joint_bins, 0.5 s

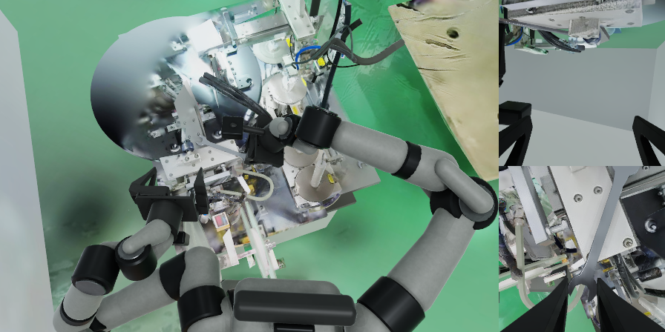R joints -89 37 -49 -120 67 69 -41, 327 80 477, -2 49 -87, 100 -2 -4, 25. L joints 24 71 126 -141 33 -59 -91, 242 215 575, 93 -4 -37, 1 100 -7, 89. Camera -38 58 1284, 39 3 -92, 3 -100 -1

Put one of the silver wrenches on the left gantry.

128 128 127 128 125 127 124 116 128 128 128 128 128 128 128 252
